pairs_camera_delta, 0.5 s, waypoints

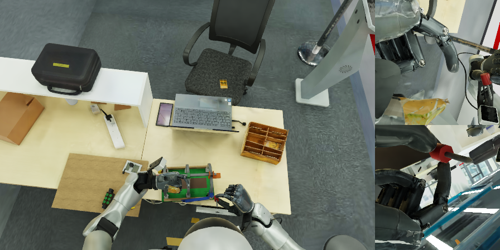R 118 289 992, -92 -15 36, -14 -72 -68, 13, tips 29 115 122, 18 136 133, 2 107 74, -19 110 78, -39 109 74. L -19 255 1018, 56 49 -67, -82 21 -53, 35, tips 55 -109 117, 59 -151 129, 28 -105 68, 7 -114 72, -12 -119 68. Camera 1320, 1 -46 -89

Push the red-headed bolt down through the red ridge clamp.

R: position x=-30 y=-6 z=-22 rotation rx=+0.9 ry=-9.0 rz=+0.6 grip=-13 thumb thumb_x=+0 thumb_y=-1 thumb_z=+1 index index_x=+0 index_y=+0 index_z=+0 ring ring_x=+0 ring_y=+0 ring_z=+0 | L: position x=+49 y=+0 z=-17 rotation rx=-3.1 ry=+4.8 rz=+4.5 grip=-2 thumb thumb_x=+0 thumb_y=+0 thumb_z=+0 index index_x=+0 index_y=+0 index_z=+0 ring ring_x=+0 ring_y=+0 ring_z=+0 little little_x=+0 little_y=+0 little_z=+0
